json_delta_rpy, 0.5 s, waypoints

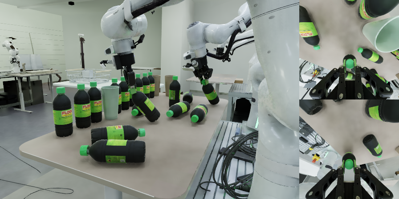R 324 -276 155, -17 -32 -93, 88 -47 0, 31. L 556 186 156, -14 -12 -98, 67 -74 0, 28. Camera 98 962 315, 42 -88 -22, -90 -43 1

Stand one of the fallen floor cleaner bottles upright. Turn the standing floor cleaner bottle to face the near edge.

{"right": {"position": {"x": -25.5, "y": -51.0, "z": 30.0}, "rotation": {"roll": -2.1, "pitch": 1.7, "yaw": -11.8}, "grip": 0.00}, "left": {"position": {"x": -29.6, "y": -30.8, "z": 25.0}, "rotation": {"roll": -7.7, "pitch": 8.1, "yaw": -10.9}, "grip": 0.00}}
